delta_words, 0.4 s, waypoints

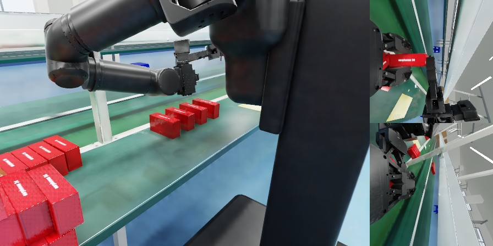R -14 128 999, -97 23 -6, -2 20 98, 0. L -2 200 970, -2 20 98, 99 -13 5, 40. Camera 375, 0 38 93, 100 -1 0

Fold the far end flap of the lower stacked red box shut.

R right 22 up 16 away 4 tipaway 0 L up 1 tipaway 0 close 40
